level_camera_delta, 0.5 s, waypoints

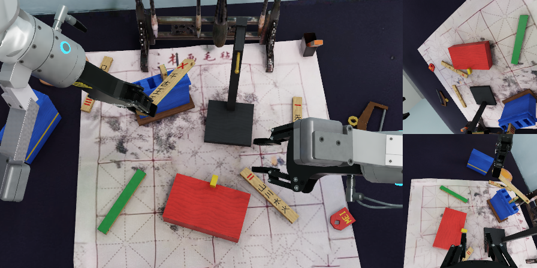R 83 562 223, -75 62 25, 8 -29 95, 28. L -83 578 303, 53 85 6, -79 47 39, 18. Camera 808, 0 91 41, 100 0 0

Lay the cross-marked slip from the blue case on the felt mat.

R500500500500500500501 L497503454532557517482
